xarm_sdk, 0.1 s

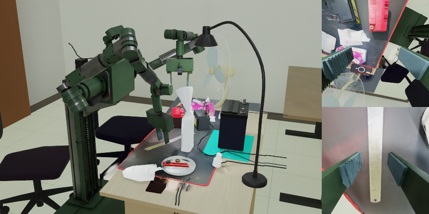R 349 -121 26, 11 17 -98, 86 -50 1, 47. L 317 239 216, 1 0 -100, -94 -34 -1, 86. Camera 905 -1674 802, -32 88 -34, 94 34 0
right.set_servo_cartesian([348.5, -121.3, 25.9, 179.5, -11.6, 60.0])
right.set_gripper_position(468)
left.set_servo_cartesian([317.1, 239.4, 216.1, -179.7, -0.1, -70.1])
left.set_gripper_position(850)

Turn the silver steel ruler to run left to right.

right.set_servo_cartesian([347.8, -120.4, 19.7, 179.5, -11.7, 60.0])
right.set_gripper_position(471)
